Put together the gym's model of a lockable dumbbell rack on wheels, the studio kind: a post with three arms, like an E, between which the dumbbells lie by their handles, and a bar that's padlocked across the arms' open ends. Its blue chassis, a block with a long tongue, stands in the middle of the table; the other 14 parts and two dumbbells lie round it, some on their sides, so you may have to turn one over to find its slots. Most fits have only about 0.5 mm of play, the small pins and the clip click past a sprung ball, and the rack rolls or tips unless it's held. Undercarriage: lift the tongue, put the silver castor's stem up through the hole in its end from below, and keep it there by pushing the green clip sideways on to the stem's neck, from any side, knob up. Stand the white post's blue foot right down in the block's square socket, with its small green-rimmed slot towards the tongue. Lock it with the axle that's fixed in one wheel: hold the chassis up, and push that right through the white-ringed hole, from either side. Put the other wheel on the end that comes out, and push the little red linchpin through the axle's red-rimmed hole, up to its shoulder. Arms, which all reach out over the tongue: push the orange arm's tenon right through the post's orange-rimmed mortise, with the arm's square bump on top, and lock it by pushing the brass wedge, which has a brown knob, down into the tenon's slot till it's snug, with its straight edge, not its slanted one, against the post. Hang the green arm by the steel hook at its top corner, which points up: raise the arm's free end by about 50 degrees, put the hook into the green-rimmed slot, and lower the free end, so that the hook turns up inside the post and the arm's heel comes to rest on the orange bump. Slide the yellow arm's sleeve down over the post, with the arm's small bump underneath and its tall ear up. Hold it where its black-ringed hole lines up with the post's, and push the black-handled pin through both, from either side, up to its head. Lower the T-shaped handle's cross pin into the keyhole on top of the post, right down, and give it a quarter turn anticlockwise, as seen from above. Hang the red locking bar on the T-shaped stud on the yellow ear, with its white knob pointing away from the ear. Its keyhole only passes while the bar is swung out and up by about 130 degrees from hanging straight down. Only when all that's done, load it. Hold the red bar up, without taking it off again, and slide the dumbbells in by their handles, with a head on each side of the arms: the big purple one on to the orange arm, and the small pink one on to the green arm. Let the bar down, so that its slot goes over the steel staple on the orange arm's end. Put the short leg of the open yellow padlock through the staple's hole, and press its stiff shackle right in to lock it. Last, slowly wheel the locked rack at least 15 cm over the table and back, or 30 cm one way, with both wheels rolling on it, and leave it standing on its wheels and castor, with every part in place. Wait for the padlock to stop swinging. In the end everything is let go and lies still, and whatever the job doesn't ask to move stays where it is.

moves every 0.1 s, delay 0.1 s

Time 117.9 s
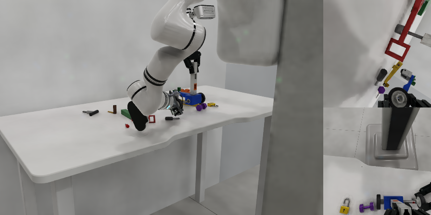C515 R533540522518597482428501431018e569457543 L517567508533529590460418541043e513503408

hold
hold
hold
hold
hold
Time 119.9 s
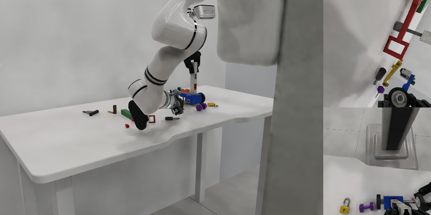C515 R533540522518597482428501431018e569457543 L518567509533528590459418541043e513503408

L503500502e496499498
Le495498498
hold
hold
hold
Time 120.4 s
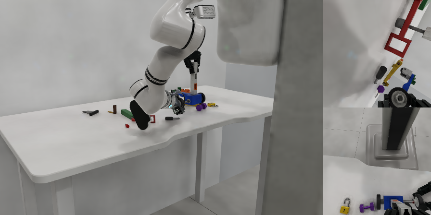C515 R533540522519597482428501431018e569457543 L519567509533528590459419541043e513502407

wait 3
L503500503
L505500505
L508500507
L508500507
L508500507
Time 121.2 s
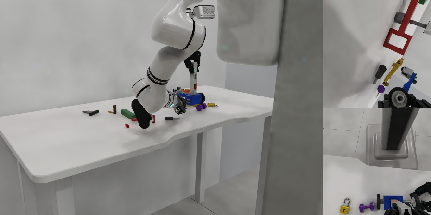C515 R533540522518597482428501431018e569457543 L521567511534529590460418541043e513503408

L508500506
L507500506
L506500505
L505500504e496499500
L506500504e495499500
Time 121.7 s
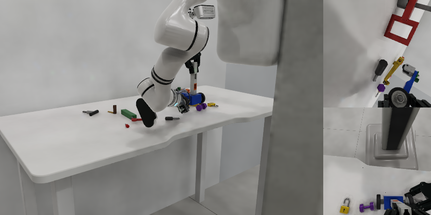C515 R533540522518597482428501431018e569457543 L524566514533528590460418541043e515503409

L504500504
L504500504
L503500503
L502500501
hold
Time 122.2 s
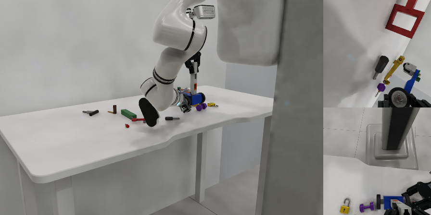C515 R533540522518597483428501431018e569457543 L525566516533528590459418541043e514503409

hold
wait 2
L501500500500500499514
L501500500500500499514
L500500500500500500512
hold
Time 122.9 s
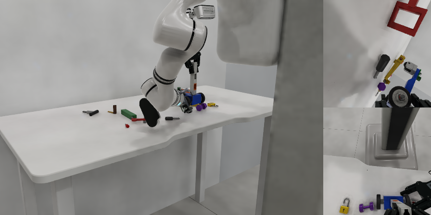C515 R533540522518597482427501431018e569457543 L526567516534528590459418541055e514503409

hold
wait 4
L498500498
L498499495
L496496488
L494494483
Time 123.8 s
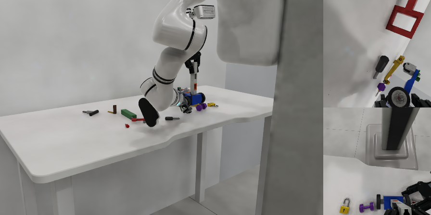C515 R533540522518597482428501431018e569457543 L525566514533528590459418541056e513502407

L490495481497499498464
L487494482494498496464
L483495487489497494476
L480497491486495492494
L478496493485495493500
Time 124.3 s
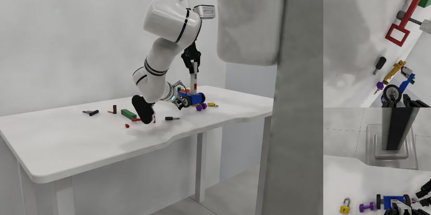C515 R533540522518597482428501431018e569457543 L518562507532537587447431549021e506496398

L478497494485495494500e457474492
L477496495486495495500
L476495495485494494500
L476495495485493494500
L476494496486493495500
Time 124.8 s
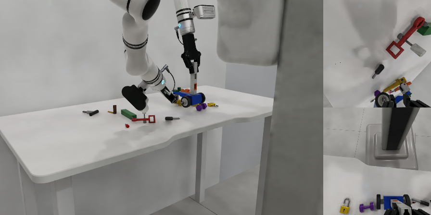C515 R533540522518597482428501431018e569457543 L509561504529554579432454557021e487483397

L476494496486492495500
L476493497486492495500
L475493498487492496500
L475492499487491497500
L477492498487490496500
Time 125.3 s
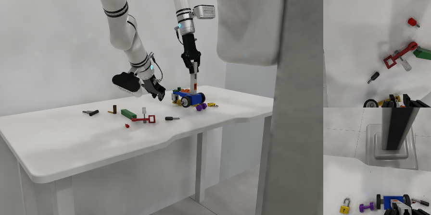C515 R533540522518597482428501431018e569457543 L497559501524572565417481552021e468461411

L477491500487490496500
L477492499487490497500
L478491500488490497500
L479491500488489497500
L478494496487491500500
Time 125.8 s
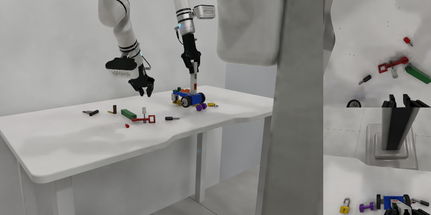C515 R533540522518597482428501431018e569457543 L487556500520582553407500536021e463445425

L477496494485489500500
L475497494485489500500
L483503492488490501500
L492510489488487499500
L497515487488490500500
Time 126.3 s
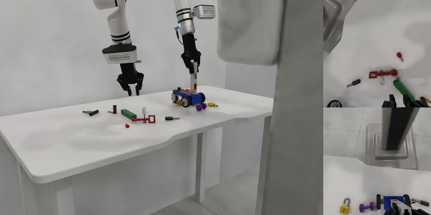C515 R533540522518597482428501431018e569457543 L477557495512593534401509508021e464439433

L497516488488488500500
L498517488489488500500
L498517488489488500500
L498517487489488501500
L498515488490489502500
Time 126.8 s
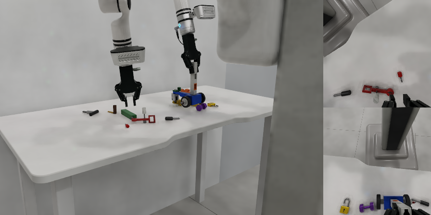C515 R533540522518597482428501431018e569457543 L475565488505599516402509480021e465443439

L500510492493494501500
L500508494494495501500e501516500
L499508494495493501500e501518497
L500510490495494501500
L500508491495495501500
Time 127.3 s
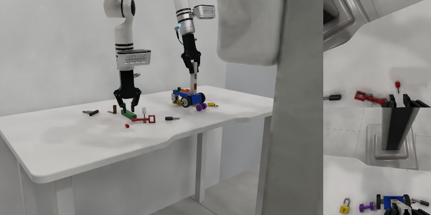C515 R533540522518597482428501431018e569457543 L474569486502600507405504468021e466449442

L500506496497497500500
L500505496497497500500e501516495
L500506495496495501500e501519494
L500508491496495501500
L501505494497498500500
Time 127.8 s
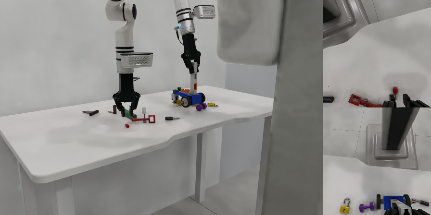C515 R533540522518597482428501431018e569457543 L473572483500600501409500459021e467455442

L501502498
L502501500
L502500501
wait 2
L501508500
L500513500500501500500
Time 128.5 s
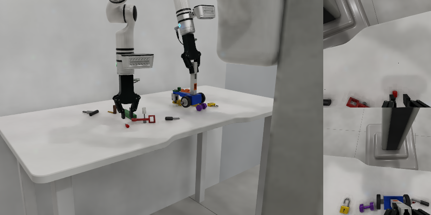C515 R533540522518597482428501431018e569457543 L473573483500600500409500459021e467457442

L500515498500502500500
L501510498e503519491
L501508498e503519489
L500510496
L500509496
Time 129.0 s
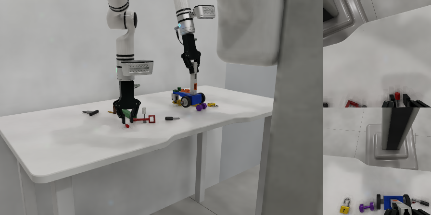C515 R533540522518597482428501431018e569457543 L473578482500600500408500461021e469463441

L501508499
L501507499
L500506499e503511495
L500506499e503511495
L501505496
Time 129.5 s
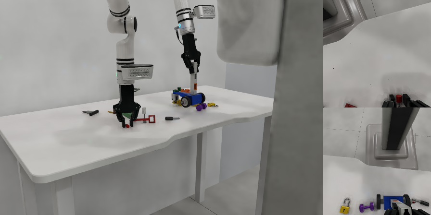C515 R533540522518597482428501431018e569457543 L473581483500600500408500461021e470466440

L501503497
L499501498500500500479
L500501498500500500479
L499501499500500500489
L499501499500500500490
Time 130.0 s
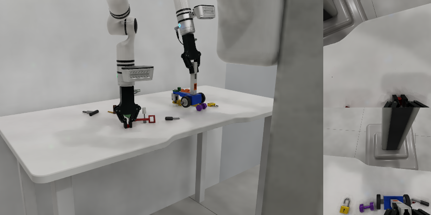C515 R533540522518597482428501431018e569457543 L473582483500600500408500461010e470468440

L499500499500499500490
L500500499500500500490
hold
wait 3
R502498495500497501490 L500497499
R505497491500493501490 L500494499
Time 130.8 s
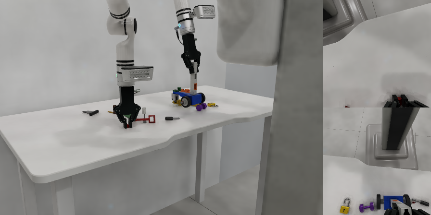C515 R533540522518597483428501431018e569457543 L473582482500600500408500461010e470467439

R509496486500487500490 L500485501
R512495482500483500490 L500477503501501501490
R511495482500485501490 L503478505506507501490
R508496486500489501490 L505483504509512502490
R505498494500495500490 L506487502510513502490
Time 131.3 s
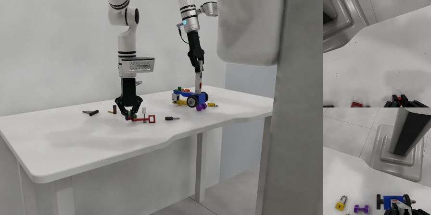C515 R538538514520597487445500416018e569458543 L475574483499600505405501467010e467462435

R502499499 L507489502510515502490
L507489502510515503490e498499472
L508489502511515504490e500501471
L509490502511514504490
L509490501510514505490
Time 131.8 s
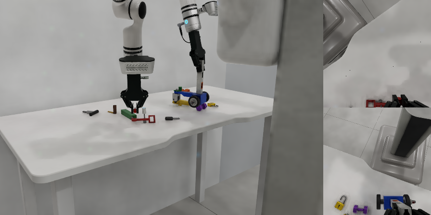C515 R538537514521597488448500415018e569458543 L480568484498597524400500495010e465460422

L509490502511515506490
L509490502511515506490
L509490501510514506490
L509490502510514507490
L510490502510514507490e513511468
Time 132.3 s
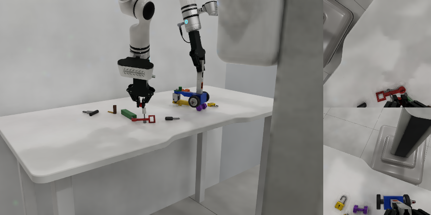C515 R538537514521597488448500415018e569457543 L485563485497591542403487521010e468460409

L510490501510513508490e515512467
L511491501511511507490
L512490502511513508490
L511489502510512509490
L510489502510511510490
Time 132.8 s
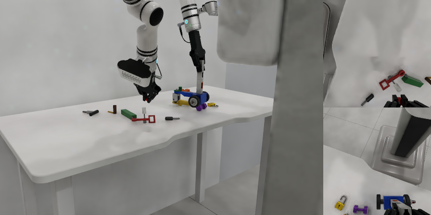C515 R538537514521597488448500415018e569457543 L491557486496580561416465541010e476465393

L511490503511511510490
L511490502511511510490
L510492502509511511490
L510494503508512511490
L510496506507513511490
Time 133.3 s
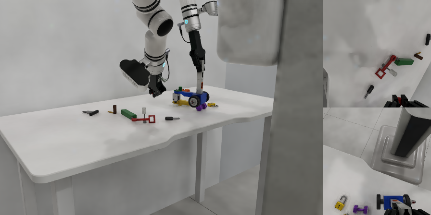C515 R538537514521597488448500415018e569457543 L496553488496567574436441550010e487470383

L509499506506513511490e515509493
L509500507506514511490e513510495
L510500507506513510490
L510500508506513511490
L510500508506513511490
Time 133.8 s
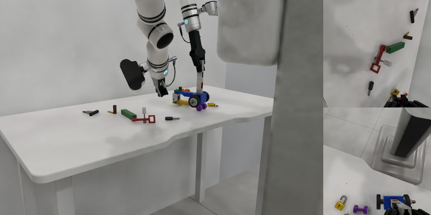C515 R538537514521597488448500415018e569457543 L501553490502560580461427556010e493473380

L509500508507513512490
L509499508507513512490
L510500507507512512490
L510499508508512512490
L510500508508511512490
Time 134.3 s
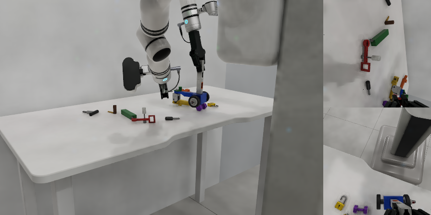C515 R538537514521597488448500415018e569457543 L505553493510551585493415552010e500479380

L510500508508511512490
L511500507508510512490
L510499508508510512490
L510499508509510512490e509512508
L509499508509510513490e508512509
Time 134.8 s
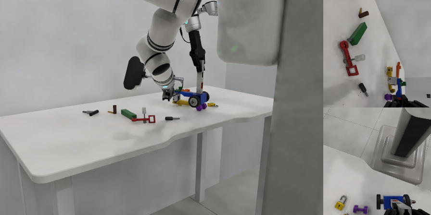C515 R538537514521597488448500415018e569457543 L511554496516542589525411538010e509486381

L509499509509509512490
L510499509510509513490
L510499508510508512490
L510499508510508512490
L510499508510508513490
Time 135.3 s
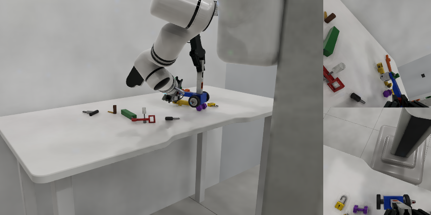C515 R538537514521597488448500415018e569457543 L516554500523532592552416517010e514492387

L510498509510508513490e501510514
L510498510511508513490e499510515
L508498509510507512490
L505497507506504507490
L504497506506503506490
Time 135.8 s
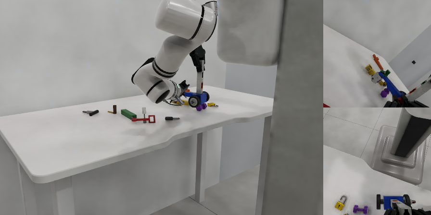C515 R538537514521597488448500415018e569457543 L520554503529523593571430495010e516497393

L504499505507504508490
L506499506507504508490
L504498506505502505490
L504498505504502504490
L503498505505503506490
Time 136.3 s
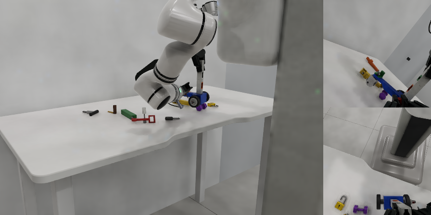C515 R538537514521597488448500415018e569457543 L523555504532517593579441484010e517500398

L502498504504502504490
L500498503
L499499502
L499499502
L499498502
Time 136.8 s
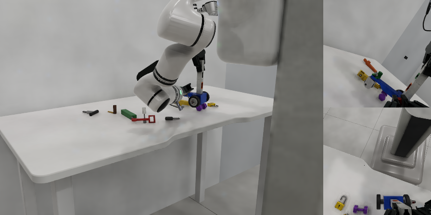C515 R538537514521597488448500415018e569457543 L524555505533516593581444481010e517501400

L499498502
L499498502
hold
hold
hold
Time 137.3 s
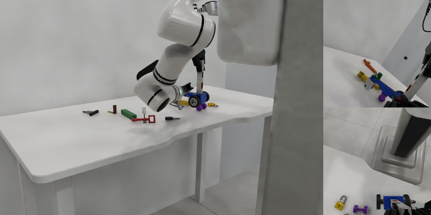C515 R538537514521597488448500415018e569457543 L524554505533515593581444481010e516501400

hold
L500502500499500496490
L500505500497499493490
L500506499497499493490
L502505499497499493490
L503505499498500496490
L504505498
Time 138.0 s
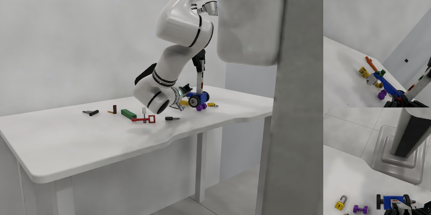C515 R538537514521597488448500415018e569457543 L524557505533516593574435485010e516501401

L503503498
L502501499
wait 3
L501500500
L502501499
L502501499
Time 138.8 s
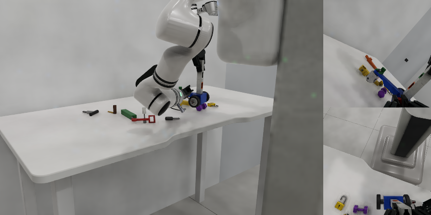C515 R538537514521597488448500415018e569457543 L524557505533516593574435485010e516501402

L502502499
L503503498
L503503498
L502503498
L501502499
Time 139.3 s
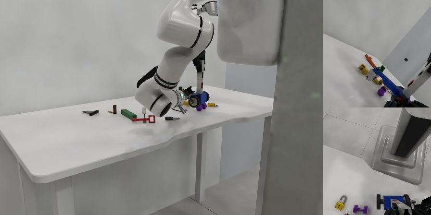C515 R538537514521597488448500415018e569457543 L525558504533516593574435484010e516502402

hold
hold
hold
L501501499
L502502499
L502503499
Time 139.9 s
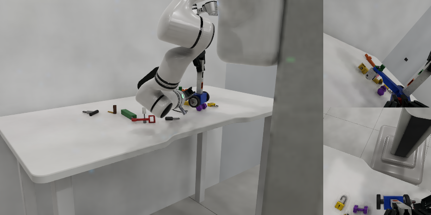C515 R538537514521597488448500415018e569457543 L526559504533516593574435484010e517502403

L502503499
L502502499
L502502499
L501502499
L501502499
L501502499
L501502499
L501501499
L501501499
L501501499
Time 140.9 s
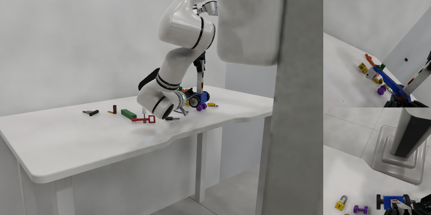C515 R539537514521597488448500415018e569457543 L526559504533516593574435485010e517502403

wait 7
L501501499
L501503499
L502504499
L501504500
hold
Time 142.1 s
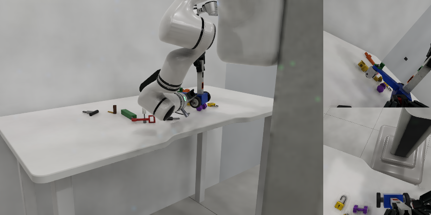C515 R538537514520597488448500415018e569457543 L528561503534516593574435484010e517502403

L498499502
L498499502
L498498502
L498498502
L498498502
L498498502
L499499501
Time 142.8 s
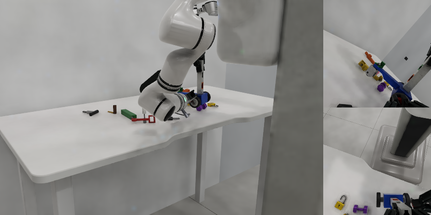C515 R538537514520597488447500415018e569457543 L528561503534516593574435485010e517502404

hold
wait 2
L501501500
L502502499
L502503498
L502503498
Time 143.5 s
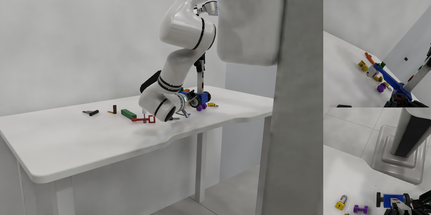C515 R538537514521597488448500415018e569457543 L528561503533516593574435484010e518502404

L502503499
L501502499
L501502499
L501502499
L501502499
L501502499
L501502499
L501502499
L501502499
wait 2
L500501499499500500514
L500501499500500500514
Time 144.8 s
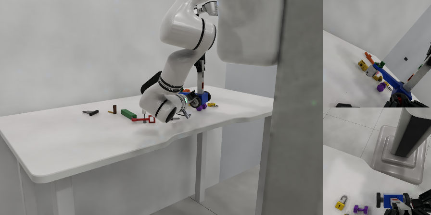C515 R538537514521597488448500415018e569457543 L528561503533516593574435485011e518503404

L500500499500500500511
L501497501
L501497501
L499498500
L499498500
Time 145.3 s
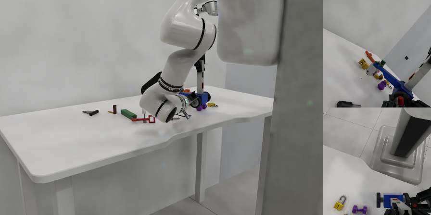C515 R538537513521597487448500415018e569457543 L528562503533517593574435485023e518503404

L499498501
hold
L497499495
L496499489
L495498487
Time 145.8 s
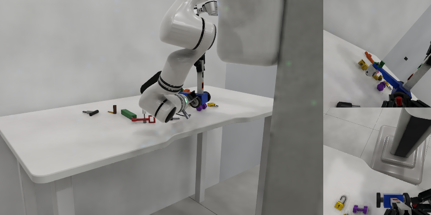C515 R538537514521597488448500415018e569457543 L528561501533516593574435485023e518502403

L496498489
L497498491
L497498492
L497498493
L497498494
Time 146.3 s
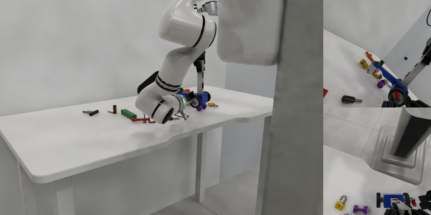C515 R538537514521597488448500415018e569457543 L526561496533516593574435485023e517501400

L497498494e493497496
L498499496e493497497
L499500498
hold
hold
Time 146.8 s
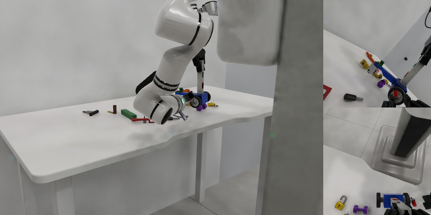C515 R538537514521597488448500415018e569458543 L525560494533516593574435485023e515500399

hold
R502503499
R503505499500500501490
R503512499500500502490
R502517499500500503490
R502517499
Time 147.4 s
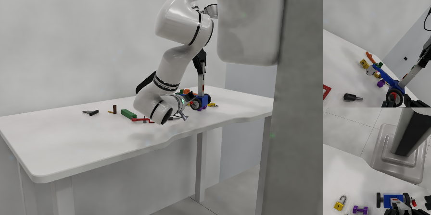C515 R539541514518598489448500415018e571460544 L525560494533516593574435485023e515500399

R501510497
R500508498500500501490
R500509498
R500509498
R500508497
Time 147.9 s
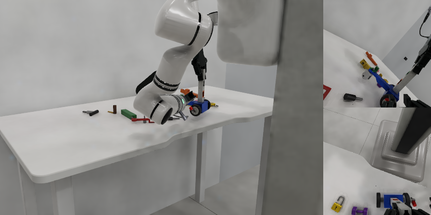C515 R540546514517598489448500415018e572463544 L525560494533516593574435485023e515500399

R499508498
R500508499
R500506499
R500504498
R499503498
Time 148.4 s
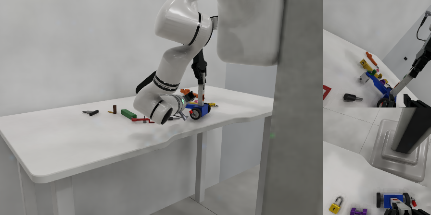C515 R540549514517598489448500415018e573464544 L525560494533516593574435485023e515500399

R499502498
R500502499
hold
hold
hold
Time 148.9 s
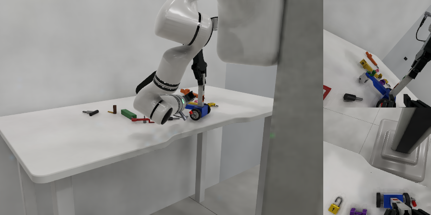C515 R540550514517598489447499415018e573464544 L525560494533516593574435485023e515500399

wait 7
R500500500500500501514
R500500500500500501514
R500499500500500500512
hold
hold
hold
